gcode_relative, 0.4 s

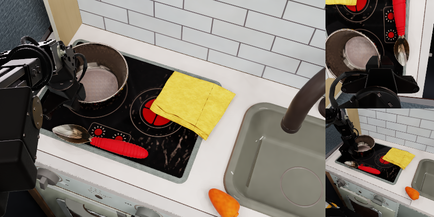R 271 132 59, 22 1 -97, -97 4 -22, 5. Camera -4 -129 610, 48 20 -85, 38 -92 0

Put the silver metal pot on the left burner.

G91 G1 X1.2 Y0.3 Z-4.6 A-0.1 B-0.2 C0.0 S27.9
